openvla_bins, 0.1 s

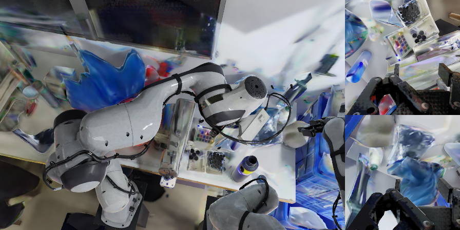R 574 49 1121, -30 3 95, -86 41 -28, 66. L 174 45 999, -13 35 93, -63 69 -35, 69. Camera 1284, 0 -45 -89

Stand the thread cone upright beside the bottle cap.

130 119 135 124 132 130 190 117 125 129 129 126 128 204
